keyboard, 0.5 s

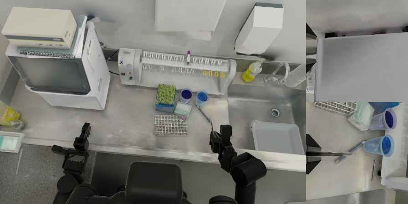R 326 1065 291, -2 71 70, 100 -1 4, 9. L -335 1082 336, 14 15 98, 9 -99 14, 32. Camera 1159, 1 91 41, 100 -1 0

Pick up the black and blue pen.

R> a58 r10 s16 q2 x9 L> d1 r7 s2 k3 e2 j7 x1
